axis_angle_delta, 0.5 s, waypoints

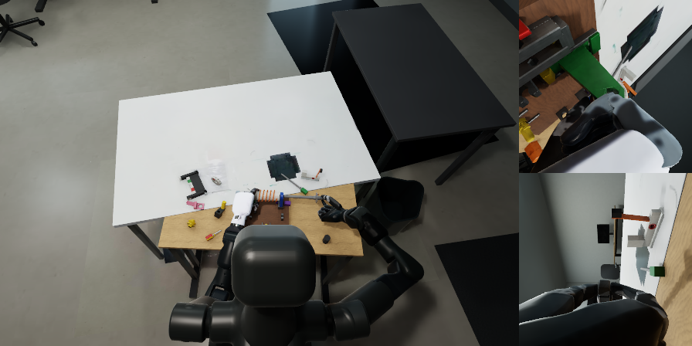R 512 -250 96, 89 45 3, 3 2 -100, 11, tips -22 110 162, -23 142 178, -27 98 112, -47 103 114, -64 103 107. L 512 27 95, 43 -74 -51, 73 -4 68, 45, tips 48 103 159, 50 171 163, 42 111 103, 62 113 95, 77 117 89. Camera -90 27 1272, 52 -1 -85, -1 -100 0

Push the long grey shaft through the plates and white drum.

right position: 0.1 1.6 0.1; rotation: -0.25 -0.54 0.80 0.3; gripper: 0.0; thumb: 0.0 0.0 0.0; index: 0.0 0.0 0.0; middle: 0.0 0.0 0.0
left rotation: 0.33 -0.94 -0.04 0.1; gripper: 0.0; thumb: 0.0 0.0 0.0; index: 0.0 0.0 0.0
